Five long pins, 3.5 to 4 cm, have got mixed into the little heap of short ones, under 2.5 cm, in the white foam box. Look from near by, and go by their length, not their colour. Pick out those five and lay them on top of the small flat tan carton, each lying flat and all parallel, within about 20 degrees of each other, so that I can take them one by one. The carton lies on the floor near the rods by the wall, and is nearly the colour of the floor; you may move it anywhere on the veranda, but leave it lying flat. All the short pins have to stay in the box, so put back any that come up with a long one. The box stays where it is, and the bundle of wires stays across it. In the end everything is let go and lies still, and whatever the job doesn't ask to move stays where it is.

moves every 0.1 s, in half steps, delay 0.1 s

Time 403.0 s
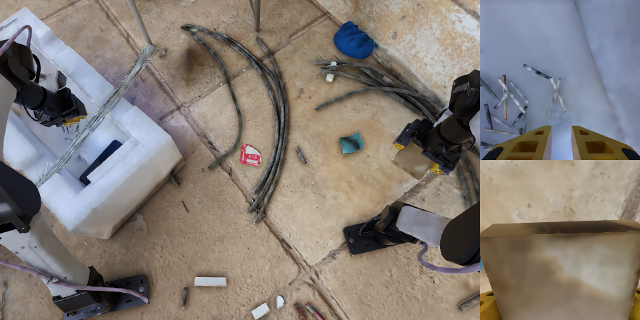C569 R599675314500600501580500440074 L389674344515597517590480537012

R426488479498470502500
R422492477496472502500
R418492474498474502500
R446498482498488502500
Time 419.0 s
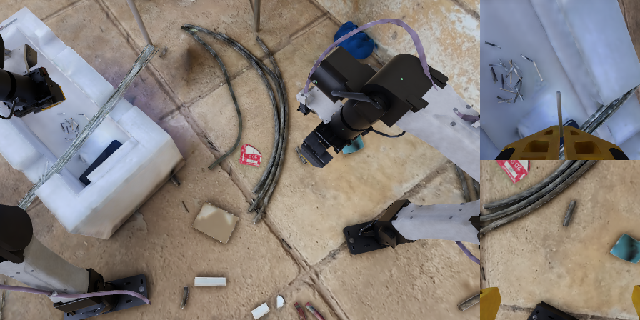C569 R542651315488599512572500570093 L393646341510593536591477533001

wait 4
L522500482498504502500
L547494463496506502500
L558486454498508502500
L562464449504508500500
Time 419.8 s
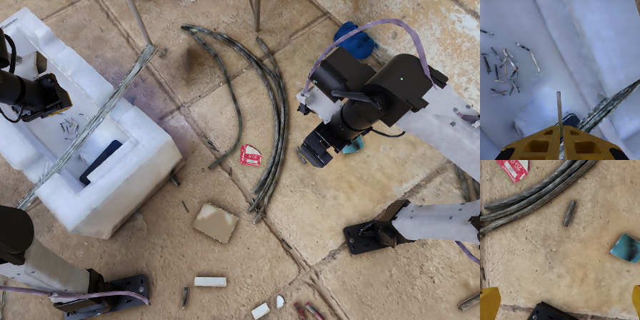C569 R542651315488599512572500570093 L398649337511595530593479532001

L563460445506510501500
L565468441504510500500
L549476455502508502500
L547482455500508502500
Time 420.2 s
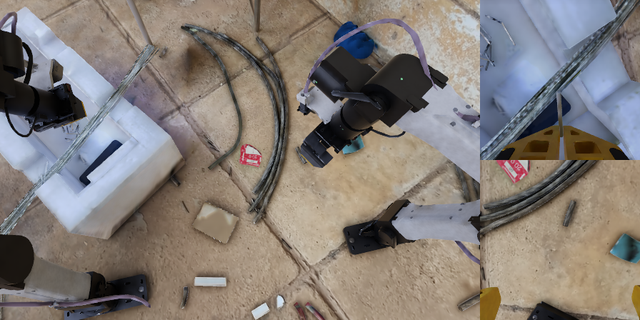C569 R542651315488599512572500570093 L409645329513594531594479525001

L552486450498510502500
L563486439498514502500
L550480451500510500500
L548484451500512500500
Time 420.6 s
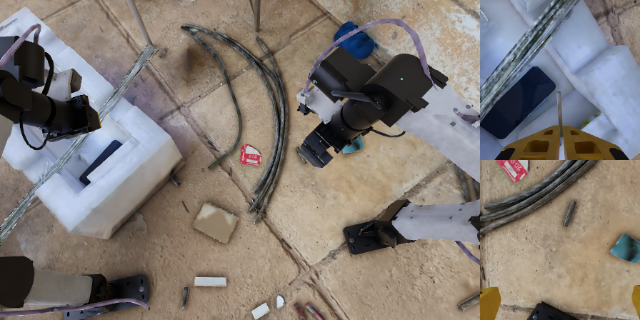C569 R542651315488599512572500570093 L418645322515595527596480518001

L552490448498514500500
L563494439496518500500
L548490451500512500500
L548494451500512500500
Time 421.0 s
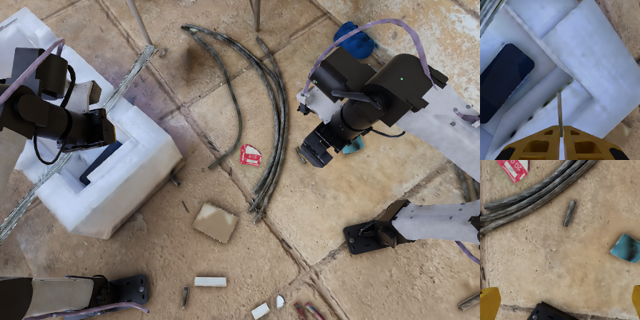C569 R542651315488599512572500570093 L428645314517596523598480509001

L550502447498514500500
L561506441496518500500
L545502455498514500500
L545506457500514500500
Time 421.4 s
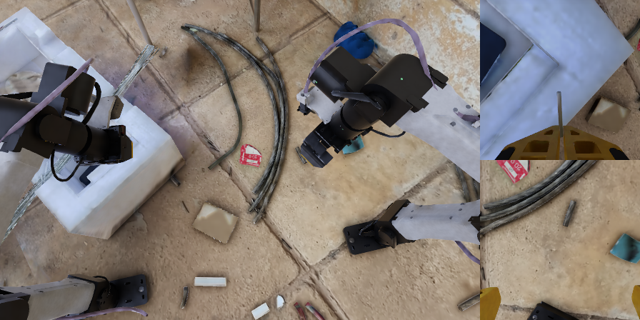C569 R542651315488599512572500570093 L437647306519596518598480500001

L548516453498516500500
L558522448498518498500
L543514461500514498500
L541518462500512498500
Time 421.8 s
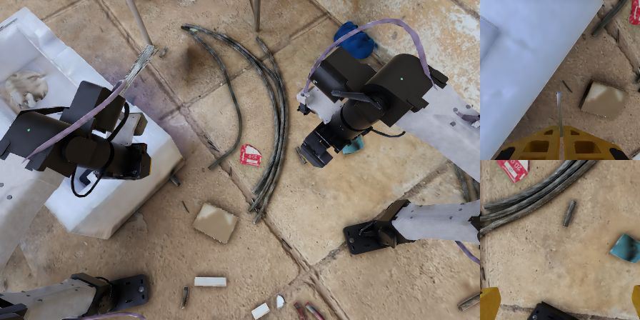C569 R542651315488599512572500570093 L446652299520597513598481490001

L545526461500514496500
L552536454498518496500
L539526462498514498500
L536530464498512498500
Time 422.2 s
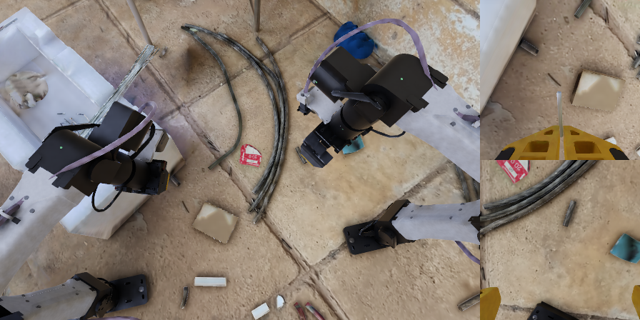C569 R542651315488599512572500570093 L453658293521597510596481481001

L540536464498514496500
L545548457496516498500
L534534466496512498500
L534536466496512496500
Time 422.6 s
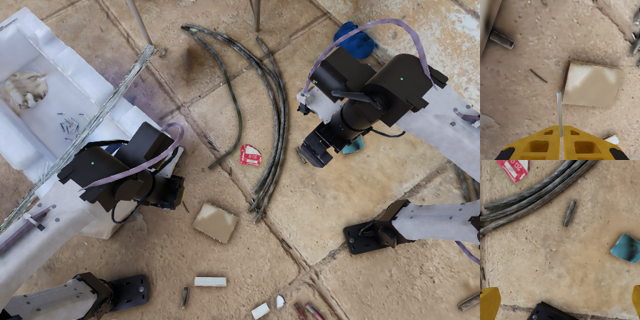C569 R542651315488599512572500570093 L460666287522597507594481472001

L540546466496512496500
L545558459494514497500
L532546465494510499500
L530552467492510499500
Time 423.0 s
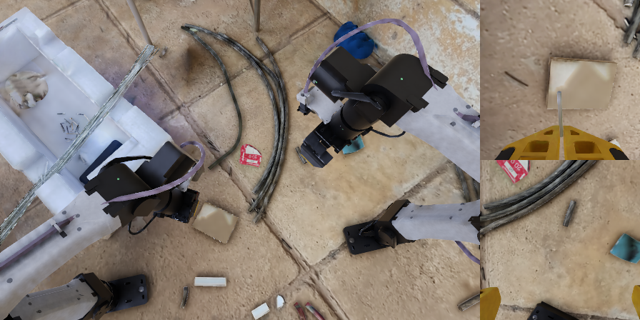C569 R542651315488599512572500570093 L467674283524597506591480465001

L534558468494510499500
L536566464492512499500
L524548469492508501500
L519540476494504499500
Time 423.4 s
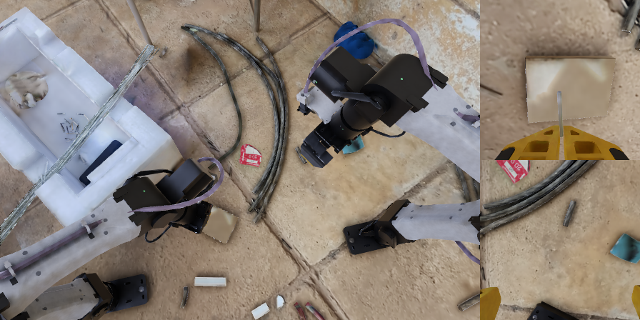C569 R542651315488599512572500570093 L472683279524597503589479460001

L518536480496504498500
L517540478494504499500
L512538479494504501500
L512530483494504501500
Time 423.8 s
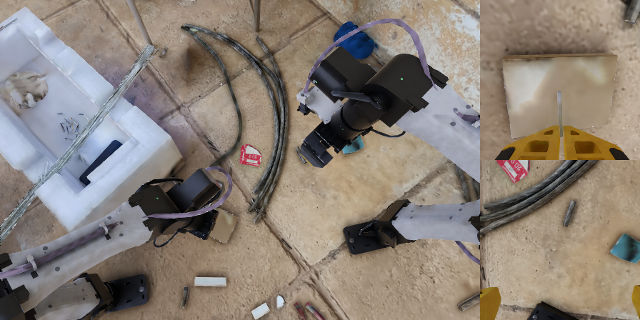C569 R542651315488599512572500570093 L474689277524597502588479458001

L506524487494502501500
L499522488492500503500
L497520488492500503500
L499520488491500505500
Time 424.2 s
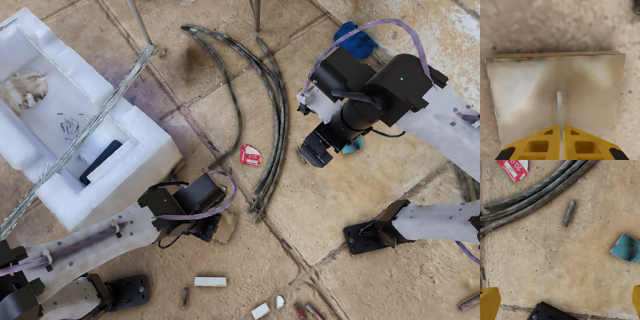C569 R542651315488599512572500570093 L475692276522597500588480458001

L499520488491500505500
L499516490494500503500
L501508492
L503504494
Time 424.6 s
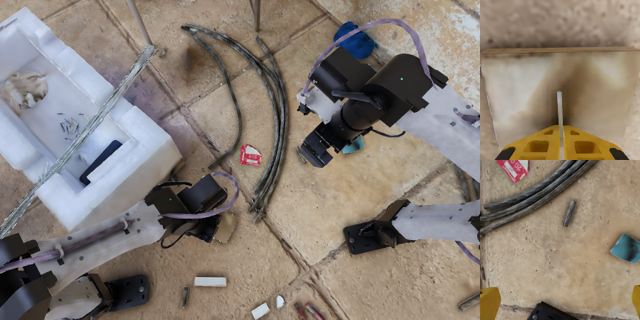C569 R542651315488599512572500570093 L474695275520598498589481458001

L503504494
L503504494
L503504494
L503502494
L500502496
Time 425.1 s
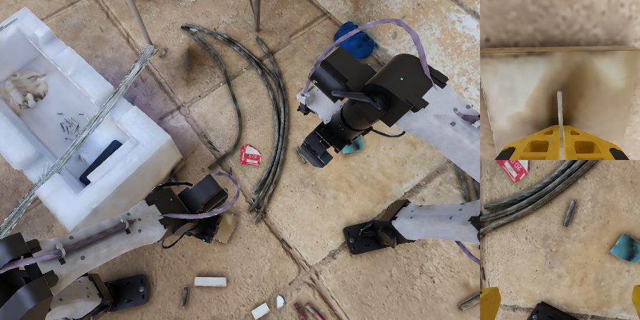C569 R542651315488599512572500570093 L474695275520598498589481458001

hold
hold
hold
hold
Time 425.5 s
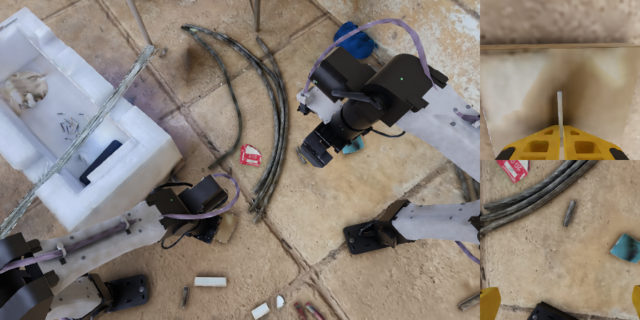C569 R542651315488599512572500570093 L474695274520598497589480458001

L500500500500500500514
L500500500500500500511
L500500500500500500506
hold
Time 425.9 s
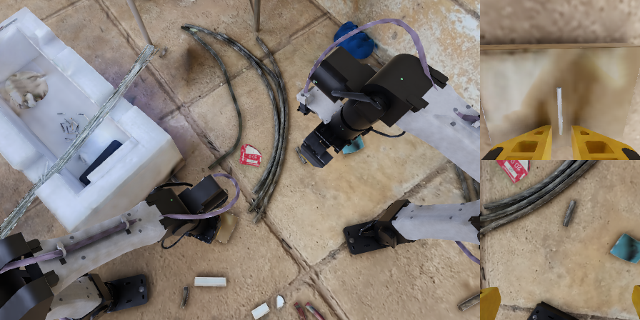C569 R542651315488599512572500570093 L474695274520598497589480458012

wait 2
L504484504503500494500
L507468507507500491500
L513438512514500482500
L518412516521500472500
L497390526516496480500
L474386533507492491500
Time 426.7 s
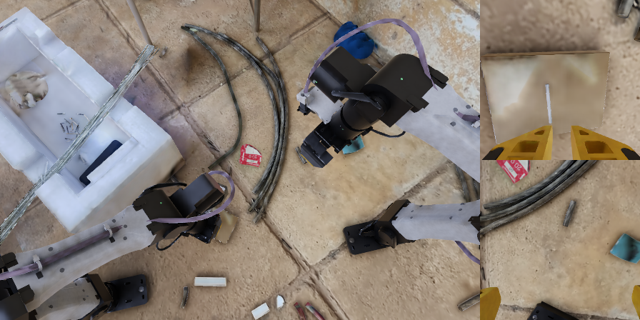C569 R542651315488599512572500570093 L475686275529596503587475457012

L456378553502484498500
L451368573506480497500
L440370582506476497500
L434376583506474499500
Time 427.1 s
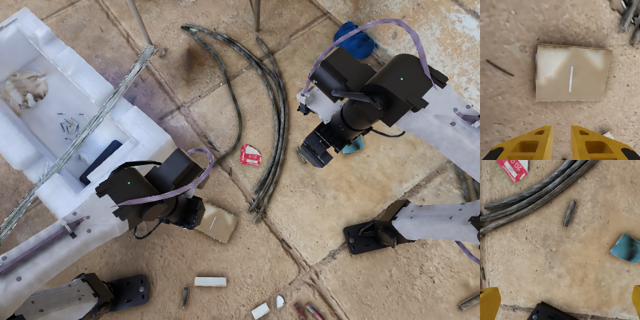C569 R542651315488599512572500570093 L465669283523597501593478471012

L424388586506470501500
L419402587504466504500
L424428580503468506500
L431444573505472509500
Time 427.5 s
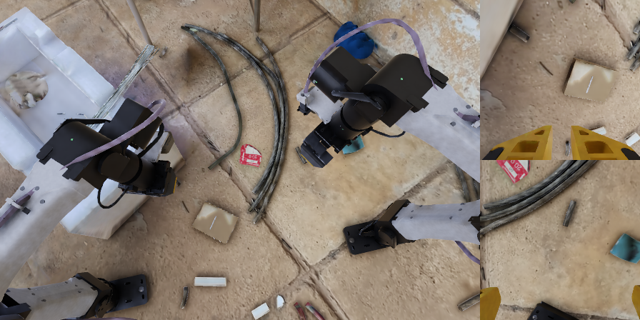C569 R542651315488599512572500570093 L452654295521598504598480492012

L432452563505476509500
L446462548507482509500
L444466550507482509500
L436468553507478509500
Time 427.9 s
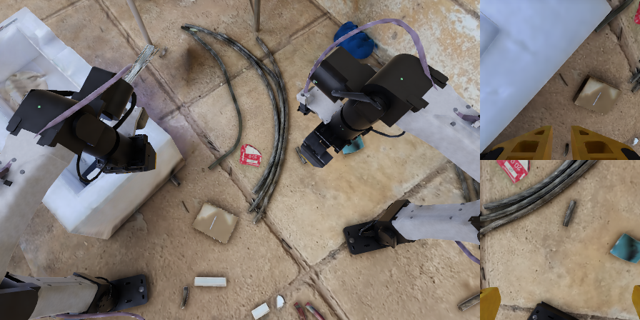C569 R542651315488599512572500570093 L444649303517598505598483505012

L424470564507472511500
L438474547505478511500
L438478547507478511500
L432480551507474509500
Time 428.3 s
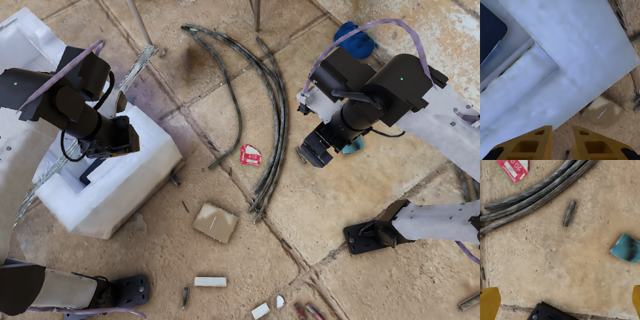C569 R542651315488599512572500570093 L435647311514599507597485517012

L421480559507470511500
L434482545505476511500
L436488545507476511500
L430490548509472509500
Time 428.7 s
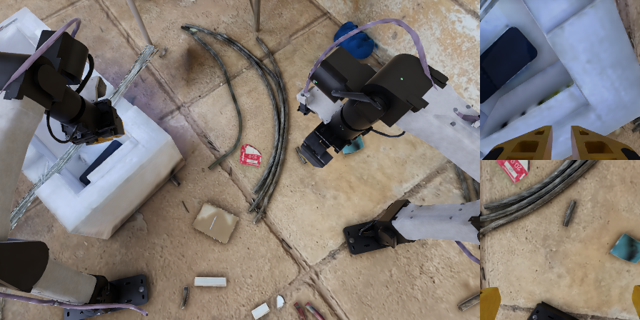C569 R542651315488599512572500570093 L426646319510599510595488529012

L419492557511468511500
L434490547509474509500
L436496547511474509500
L432500553513474510500
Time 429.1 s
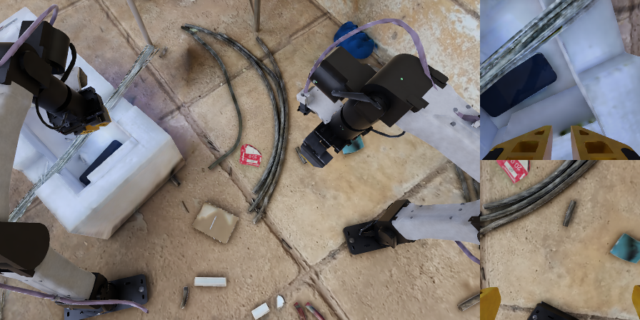C569 R542651315488599512572500570093 L417647326506599513590489542012

L421506559513470512500
L432504545509474509500
L437514541511476509500
L437520543513476510500
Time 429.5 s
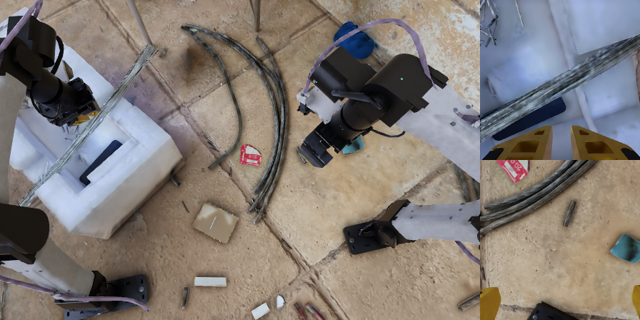C569 R542651315488599512572500570093 L408651335502598519584488552012

L429534542511474509500
L439536523501478508500
L443548520501478508500
L447554524503480508500
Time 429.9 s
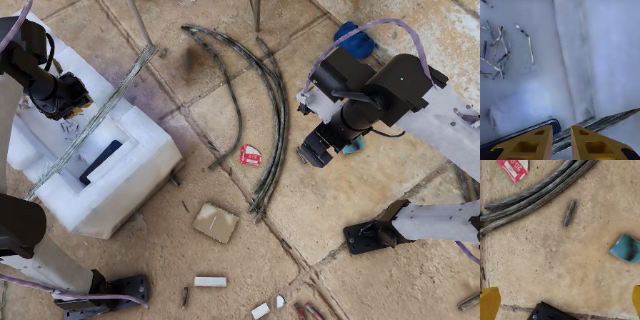C569 R542651315488599512572500570093 L400656342498597526579486560012

L443564526505478509500
L450552514501482508500
L455550507499484506500
L463546508499486506500
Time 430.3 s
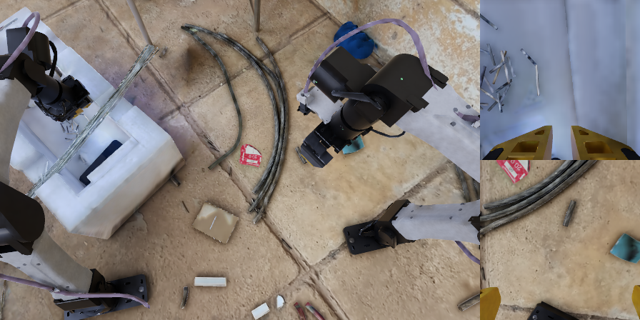C569 R542651315488599512572500570093 L395665347494596529574485565011

L463546508499488506500
L465544504499488506500
L468534502499490506500
L470524501499492506500
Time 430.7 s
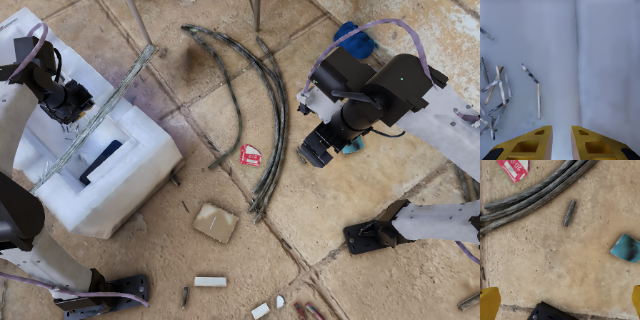C569 R542651315488599512572500570093 L392672349493595530572484568011

L474520499497492506500
L476520495493494505500
L479522494493494505500
L480522496493496505500
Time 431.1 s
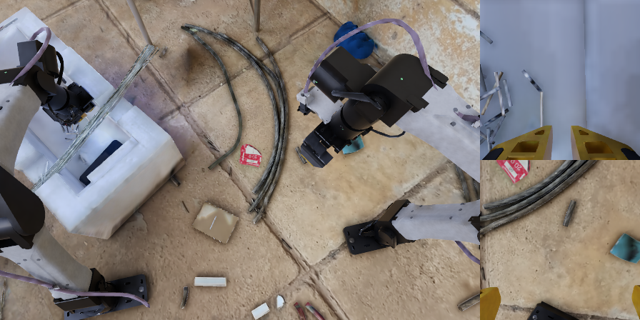C569 R542651315488599512572500570093 L392676349493595529571485569011

L479520494493496505500
L478516495495496506500
L480514496495496506500
L480514496495496506500
L478514495495496506500
L480514496495496506500
L480514496495496506500
L480514496495496506500
L481514494495496506500
L483512494495496506500
L483512494495496506500
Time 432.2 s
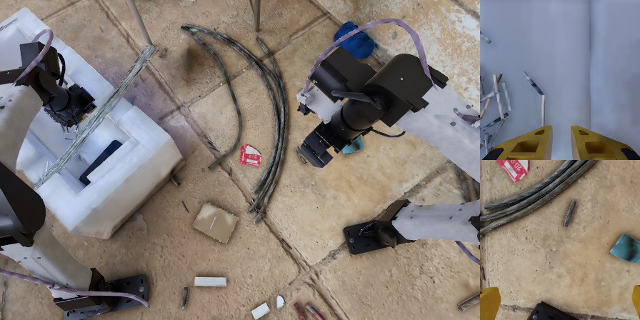C569 R542651315488599512572500570093 L391676349492595529571485569011

L485512494493496505500
L487512494494496503500
L487512494496496504500
L489512495496498504500
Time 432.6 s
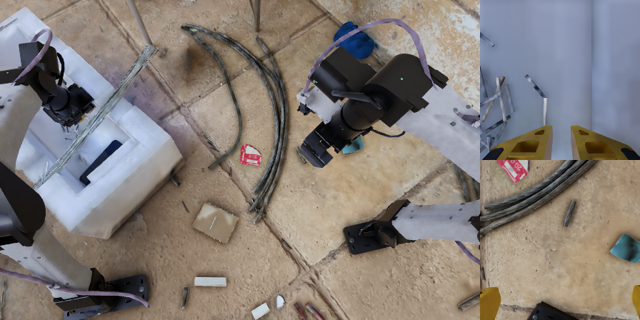C569 R542651315488599512572500570093 L391676349492595529570485569011

L491512493496498504500
L489512493496498504500
L487498492502498502500
L485482494508498499500
L489484491
L495486487
